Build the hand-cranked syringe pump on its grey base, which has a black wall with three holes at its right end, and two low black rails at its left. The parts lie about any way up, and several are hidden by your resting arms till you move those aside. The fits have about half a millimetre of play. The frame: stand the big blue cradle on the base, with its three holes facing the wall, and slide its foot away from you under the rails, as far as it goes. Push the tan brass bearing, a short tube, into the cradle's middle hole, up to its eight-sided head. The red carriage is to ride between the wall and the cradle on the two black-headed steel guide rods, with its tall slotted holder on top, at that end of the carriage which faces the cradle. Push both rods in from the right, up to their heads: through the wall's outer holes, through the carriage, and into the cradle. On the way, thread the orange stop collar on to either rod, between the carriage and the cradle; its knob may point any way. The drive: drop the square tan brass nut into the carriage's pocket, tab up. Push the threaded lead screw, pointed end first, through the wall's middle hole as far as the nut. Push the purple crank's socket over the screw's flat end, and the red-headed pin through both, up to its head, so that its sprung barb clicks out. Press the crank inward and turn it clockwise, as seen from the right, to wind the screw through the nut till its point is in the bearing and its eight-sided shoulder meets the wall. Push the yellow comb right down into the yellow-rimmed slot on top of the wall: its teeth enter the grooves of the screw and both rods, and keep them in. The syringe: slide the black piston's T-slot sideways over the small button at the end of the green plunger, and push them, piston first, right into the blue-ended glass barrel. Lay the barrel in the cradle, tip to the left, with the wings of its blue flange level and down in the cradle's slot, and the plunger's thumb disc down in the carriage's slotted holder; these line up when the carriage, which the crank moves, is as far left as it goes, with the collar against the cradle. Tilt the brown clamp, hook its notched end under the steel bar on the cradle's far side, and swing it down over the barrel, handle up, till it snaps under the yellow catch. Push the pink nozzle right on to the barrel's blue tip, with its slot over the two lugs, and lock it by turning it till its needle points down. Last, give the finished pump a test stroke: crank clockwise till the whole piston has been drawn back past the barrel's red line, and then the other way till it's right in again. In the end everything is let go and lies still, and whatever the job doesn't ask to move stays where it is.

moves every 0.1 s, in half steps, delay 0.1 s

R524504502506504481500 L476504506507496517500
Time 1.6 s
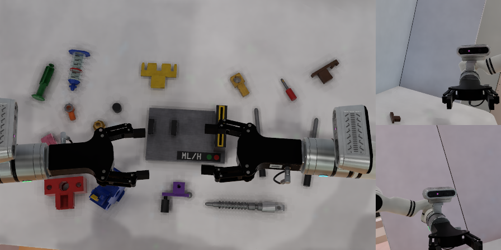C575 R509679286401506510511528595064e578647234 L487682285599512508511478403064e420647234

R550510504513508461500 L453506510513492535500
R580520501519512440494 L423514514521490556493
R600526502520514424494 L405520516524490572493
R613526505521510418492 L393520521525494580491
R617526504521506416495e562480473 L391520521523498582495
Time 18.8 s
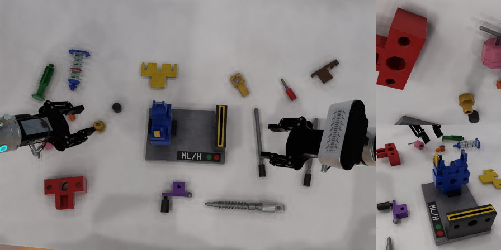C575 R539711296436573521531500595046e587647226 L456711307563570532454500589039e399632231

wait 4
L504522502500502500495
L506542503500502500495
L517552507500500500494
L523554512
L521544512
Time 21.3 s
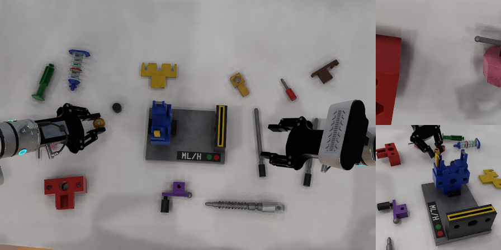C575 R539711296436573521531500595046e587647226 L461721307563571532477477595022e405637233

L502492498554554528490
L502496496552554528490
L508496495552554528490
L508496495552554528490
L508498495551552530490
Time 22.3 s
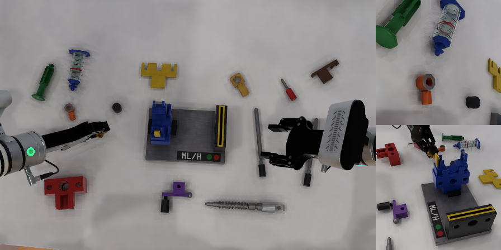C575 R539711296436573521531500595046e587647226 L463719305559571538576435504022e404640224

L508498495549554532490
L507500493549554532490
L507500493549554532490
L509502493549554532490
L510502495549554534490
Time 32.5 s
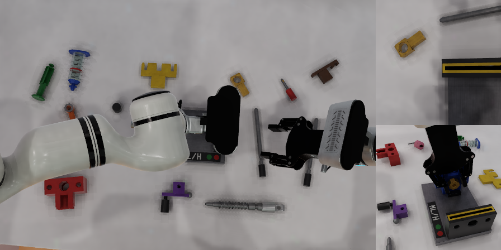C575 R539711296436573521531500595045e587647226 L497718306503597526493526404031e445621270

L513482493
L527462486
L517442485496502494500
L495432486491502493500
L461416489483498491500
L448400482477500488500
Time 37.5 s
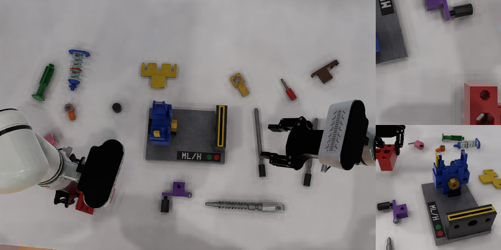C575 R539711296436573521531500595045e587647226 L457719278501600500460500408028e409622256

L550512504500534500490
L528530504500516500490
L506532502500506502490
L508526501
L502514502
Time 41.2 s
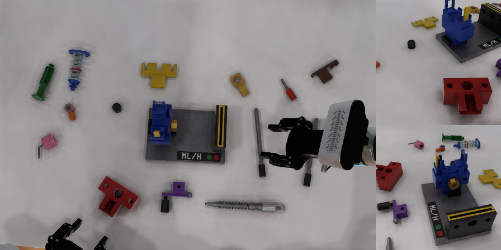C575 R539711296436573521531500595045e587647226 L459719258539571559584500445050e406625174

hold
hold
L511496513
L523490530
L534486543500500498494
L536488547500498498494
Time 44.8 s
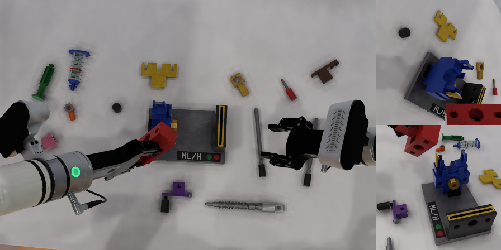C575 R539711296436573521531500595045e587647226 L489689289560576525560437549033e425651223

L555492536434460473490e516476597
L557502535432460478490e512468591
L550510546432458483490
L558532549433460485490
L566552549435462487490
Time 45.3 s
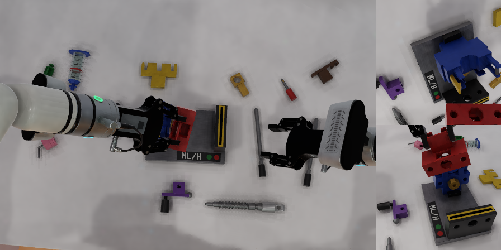C575 R539711296436573521531500595045e587647226 L502694300568573503520478596033e432644246

L553558532455476494490
L536554521478488496490e528464546
L519550508492496497490e514478525
L505544508
L502522502
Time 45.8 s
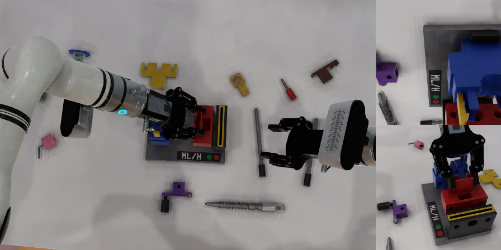C575 R539711296436573521531500595045e587647226 L508709304570571495508499600033e440637258

L506502500
L506494500
L506496500
L506496500
L504496500
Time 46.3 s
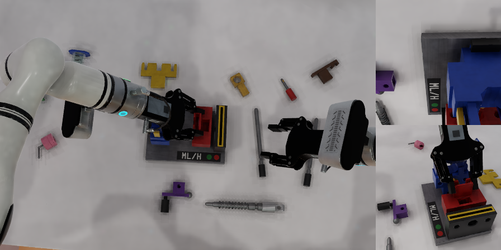C575 R539711296436573521531500595045e587647226 L509710305570571495508499600033e441637259

hold
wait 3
R500496502515476483500 L506502500498500500490
R498492506531452463500 L510506499
R499488508535440457495 L508502501
R500490506531438459495
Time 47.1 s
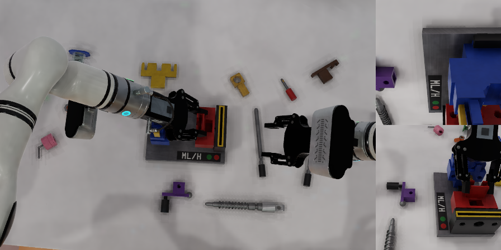C575 R539710296446582518501480598044e588645230 L510710304571571494508501600033e441636259

R503488508527436460495
R501486510523436462500
R501486510521432462500
R501486510519430462500
R501486510513430465495
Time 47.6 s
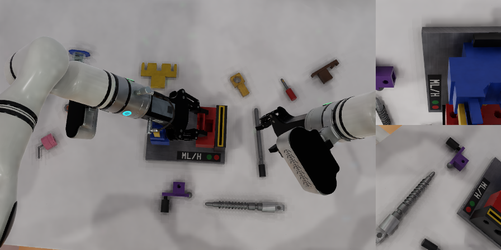C575 R538707297468594509437472572040e587637243 L510710304571571494508500600033e442636259

R503486510509430467495
R501484512507428467495
R499484510504428470500
R497482510500428472500
R495484506496426472500
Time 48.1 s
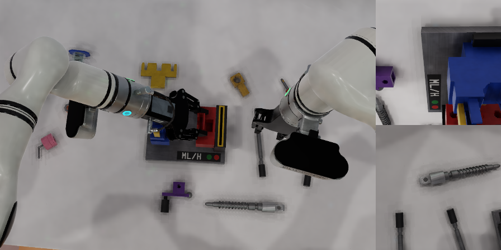C575 R539704299493600500401493514034e579627257 L510710304571571494508500600033e441636259

R492490505497458484500 Le490496503
R492494501500490496500 Le490496503
hold
hold
hold
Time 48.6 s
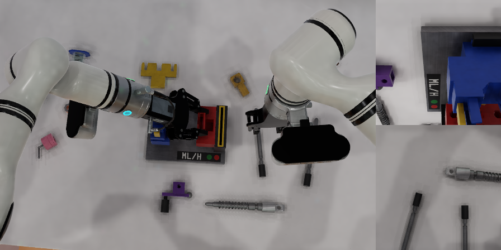C575 R538703300500600499400500496034e572622262 L510710305571570495507500600033e440636259

hold
hold
hold
hold
R501516488
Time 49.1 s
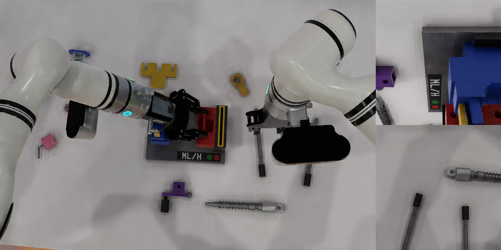C575 R538703299500600498400500496034e573624261 L510710304571571494508500600033e440636259

R502530474
R500548456498500500493
R500560448500500500493
R499564444500500502493
R499564444
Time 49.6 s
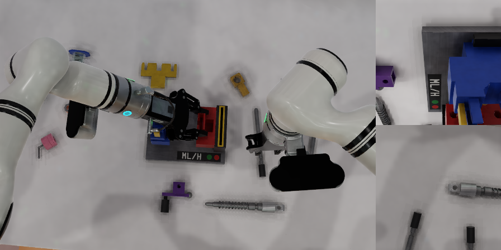C575 R539715289500600499400500496026e576630256 L510710304571570494508500600033e440636260

R501560464
R499556482
R498542496
R496532498
R496516500500500500475
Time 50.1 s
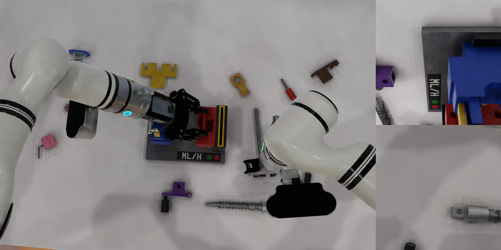C575 R539727284500600498400500496025e577637250 L510710304571570494507500600033e440636260

R498504500500500500475
R500500500500500500487
R500500502500500500489
R500500502500500500489
R500500502500500500489
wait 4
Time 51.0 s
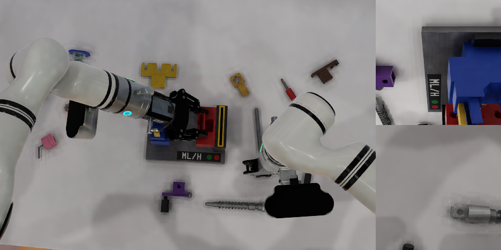C575 R539728284500600498400500496012e576637250 L510710304571570494507500600033e440636260

R500480502500498500490
R500458502500494500490
R518456523506466500490
R533468537512440499490
R544476549516426495490
R542480551516420495490
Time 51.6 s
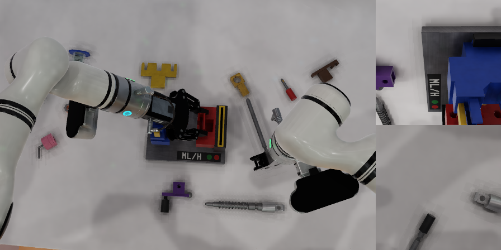C575 R543720290500600505410502457012e582632252 L510710304571570494507500600033e440636260

R545480555517420493490
R544478553517422491490
R546480550515422487490
R546480550517422485490
R536486547515430485490
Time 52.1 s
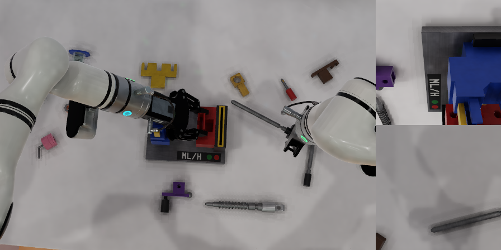C575 R554715303501598520465519408012e591625253 L510710304571570494507500600033e440636260

R530494542513440485490
R506514526507466491490
R489528511504490496490
R482522499
R490506501
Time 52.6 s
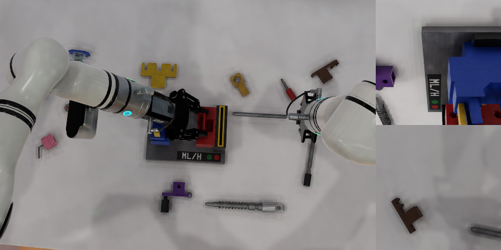C575 R555718308502597525493525404012e592622253 L510710304571570494507500600033e440636260

hold
hold
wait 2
R492500501 L500502500500500500505
R486500499 L500502502
R480500498
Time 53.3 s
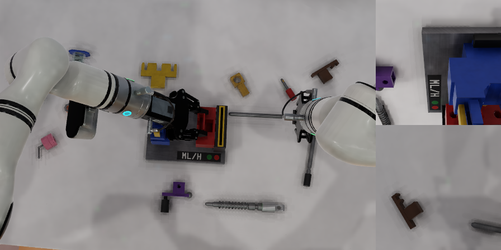C575 R554718309502597526493526404012e591623254 L510710304570571494508501600033e440635260

R482500499
R482500499
R482502499
R482502499
R482500499
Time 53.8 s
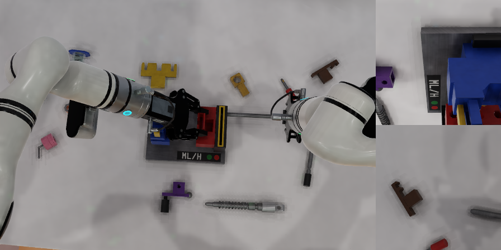C575 R549718309502597526493526404012e588624255 L510710305571571494508500600033e441635260

R484500499
R482500499
R480502500
R476502500
R474500500500500504506
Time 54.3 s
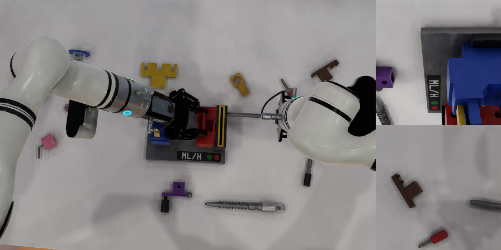C575 R546718309502597526493526404012e584624257 L510710305571571494508500600033e441635260

R478500500
R478500502
R478500502
R478500500 L500500500500500500507e490496503
R478500500 Le490496503
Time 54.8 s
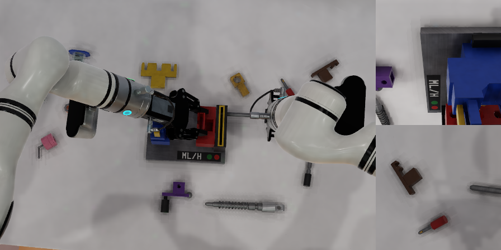C575 R542718309502597526493526404012e581625258 L510710305571571494508500600033e440635260

R474500500
R478500500
R478500500
R480500500
R480500500
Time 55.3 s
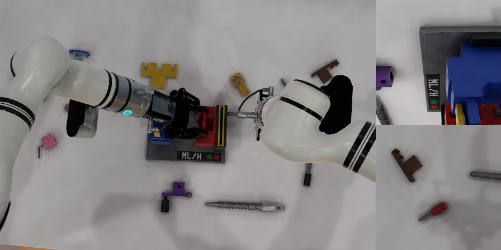C575 R537718310502597526493526404012e577625259 L510710305571570495507500600033e440635260

R476500500
R476500500
R476500500
R476500500
R474500500
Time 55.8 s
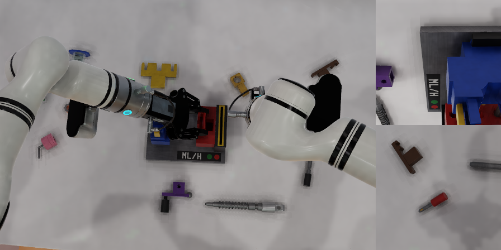C575 R533718310502597526493526404012e573625260 L510710305571570495507500600033e440635260

R474500500
R474500500
R474498498
R476498498
R482500499
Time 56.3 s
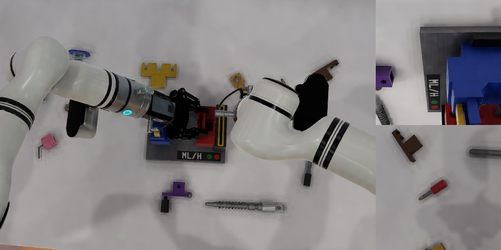C575 R528718310502597526493526404012e570625261 L510710305571570495507500600033e440635260

R482500499
R478500500
R478500500
R486500499 Le490496503
R490500499 Le490496503
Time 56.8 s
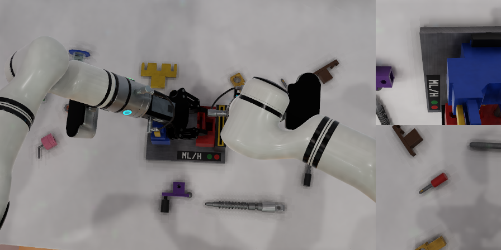C575 R526718311503597526493526404012e567625261 L510710305571570494507500600033e439634260

R490500499
R492500499
R494500498
R494500498
R496500498
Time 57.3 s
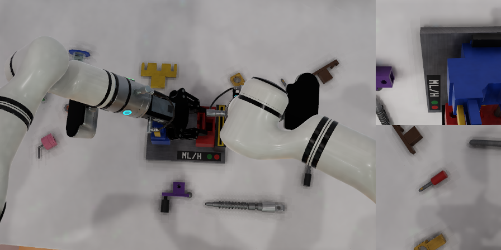C575 R526718311502597526493526404012e567625261 L510710305571570494508500600033e439634261

R496500498
R496500498
R496500498500500500514
R496500498500500500508
hold
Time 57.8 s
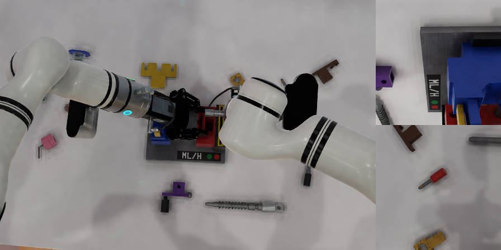C575 R524718310501597526493526404021e567625262 L510710305571570494507500600033e438634261

R506500502
R506500502
R506500500
R505476494
R503450488
R521418484498492498500
R539398481496484496500
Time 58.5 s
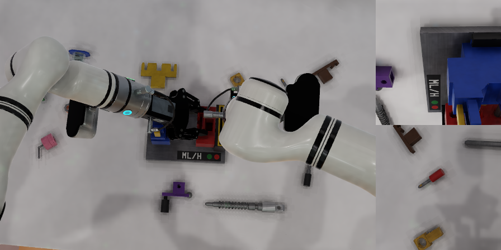C575 R524709307500597525496525403020e571620263 L510710305571570494507500600033e438634261

R557386481498482494500
R558384477497480492500
R564386473495474490500
R566388469493468493500
R576410452489448489500
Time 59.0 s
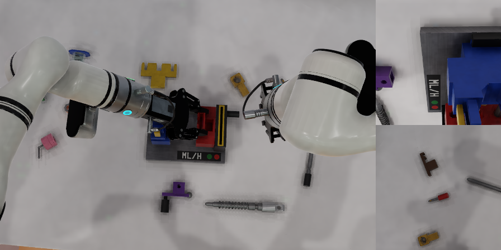C575 R538680299500598520521520404020e586606263 L510710305571570494507500600033e438634261

R583432435487428487500
R580474425483422487505
R574504426483420489505
R558546427483424493508
R547576432484428497505
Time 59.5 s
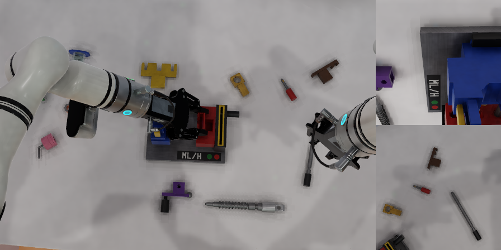C575 R554674283500600508578505438025e601599256 L510710305571570494507500600033e438634261

R526606448488450499505
R507622463494472498500
R494626470494478500500
R490622473494482502500
R492596481496486502500
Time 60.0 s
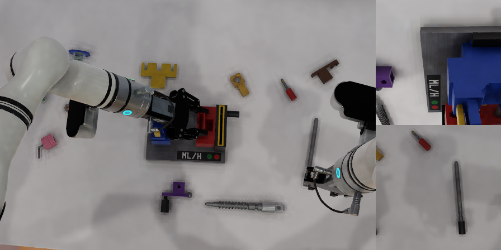C575 R558705272500600499596500473030e605614247 L510710305571570494507500600033e438634261

R493572483498490502500
R498538494
R500512496
hold
hold
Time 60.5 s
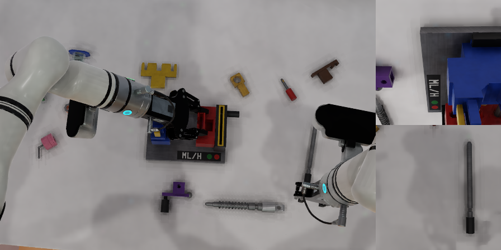C575 R558714269499600498597500478030e603621245 L510710305571570494507500600033e438634261

hold
R503512516
R507522532
R507528542500500500494
R506534546500500500494
R502542530500500500494
R497544510
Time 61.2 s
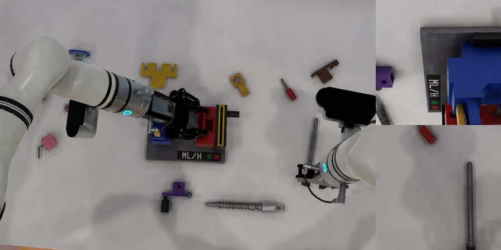C575 R560722279500600499597500477025e600623247 L510710305571570494507500600033e438634261

R496538500
R498530498
R498516498500500500477
R498506498500500500477
R498502500500500500488
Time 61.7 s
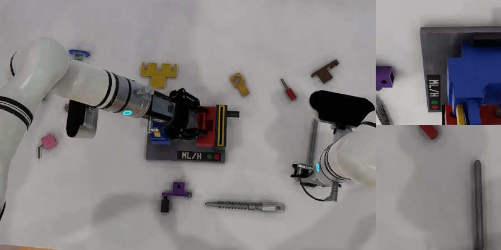C575 R560728279500600499597500478012e598625247 L510710305571570494507500600033e438634261

R500502500500500500490
R500502498500500500490
R500502498500500500489
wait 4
R500478502500492500490
R498456504500486500490
R499454518500454500490
R500468528500422500490
R499476532502414502490
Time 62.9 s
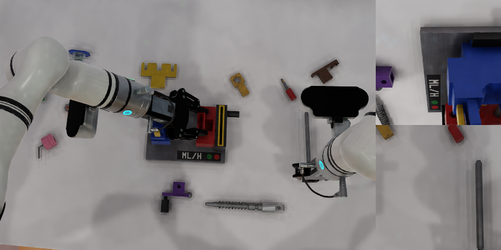C575 R559720282500600498599500513012e598621250 L510710305571570494507500600033e438634261

R497480532502414502490
R498482530502416500490
R496482530502416500490
R496482530500416500490
R497480532500416500490
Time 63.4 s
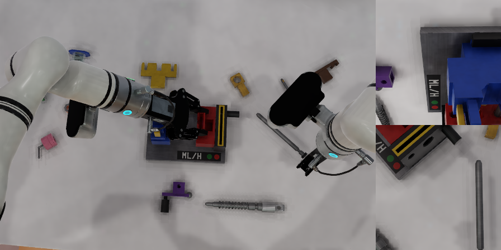C575 R559716289500600499558501581012e595615255 L510710305571570494507500600033e438634261

R492486531502416502490
R490492527502418500490
R483514517500452500490
R471530508500482500490
R480522500500494500490
